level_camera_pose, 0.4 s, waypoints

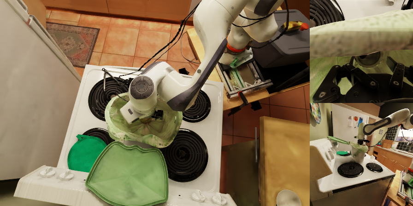R -37 855 208, 0 100 0, 98 0 -19, 84. Camera 961, 0 95 30, 100 0 0
R491714302500600500598500481084

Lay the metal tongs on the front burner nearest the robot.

R490712302500600500598500481084
